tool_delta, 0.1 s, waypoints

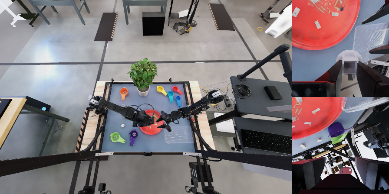R 102 890 160, -87 37 -32, 16 -41 -90, 53. L 18 844 147, 52 84 -14, 85 -52 5, 16. Camera 1035, 0 90 43, 100 0 0

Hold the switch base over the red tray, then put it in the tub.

R500500500500500500499 L492513501490497493484
